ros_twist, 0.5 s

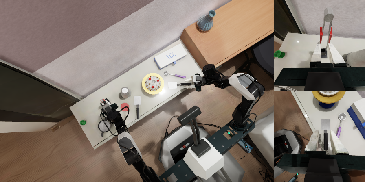R 350 -210 114, 42 64 -64, 84 -55 0, 35. L 566 300 125, 90 5 -44, 6 -100 1, 20. Camera 350 197 1418, 12 -8 -99, -59 -81 0

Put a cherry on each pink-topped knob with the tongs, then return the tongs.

right_twist: {linear: {x: 0.000, y: 0.000, z: 0.000}, angular: {x: 0.00, y: 0.00, z: 0.00}}
right_gripper: {position: 0.035}
left_twist: {linear: {x: 0.001, y: 0.010, z: -0.015}, angular: {x: 0.00, y: 0.01, z: 0.04}}
left_gripper: {position: 0.019}
